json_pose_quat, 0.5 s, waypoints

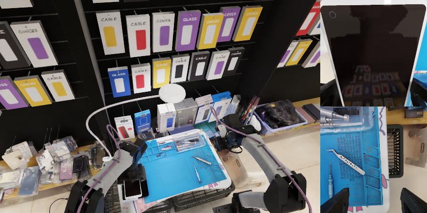R 273 -312 168, 33 1 -94, 0 -100 -1, 54. L 206 163 123, -8 9 -99, 0 -100 -9, 76. Camera -139 99 1000, 66 -14 -74, -21 -98 0
{"right": {"position": [0.273, -0.312, 0.168], "rotation": [0.004, -0.986, 0.001, -0.167], "gripper": 0.054}, "left": {"position": [0.206, 0.163, 0.123], "rotation": [0.046, -0.998, -0.003, 0.042], "gripper": 0.076}}

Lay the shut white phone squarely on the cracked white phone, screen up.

{"left": {"position": [0.223, 0.184, 0.094], "rotation": [0.005, -1.000, 0.024, 0.007], "gripper": 0.070}}
